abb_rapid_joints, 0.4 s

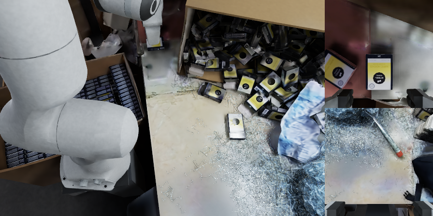R joints -1 -37 0 -160 -1 120 44, 322 -186 292, -4 -1 -100, 1 -100 1, 78. L joints 76 18 -8 -139 6 157 108, 197 631 85, 0 1 -100, -1 -100 -1, 63. Camera 153 12 749, 6 41 -91, 99 -14 0
T_ROB_R: MoveAbsJ [-0.7,-37.2,-0.3,-159.6,-0.8,120.1,44.3], vmax, fine, tool0;
T_ROB_R: g_MoveTo 78.0;
T_ROB_L: MoveAbsJ [75.6,18.3,-8.1,-138.9,6.1,157.4,107.8], vmax, fine, tool0;
T_ROB_L: g_MoveTo 63.5;

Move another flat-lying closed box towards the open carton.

T_ROB_L: MoveAbsJ [75.4,19.8,-7.6,-138.7,7.0,158.3,107.2], vmax, fine, tool0;
T_ROB_L: g_MoveTo 65.4;
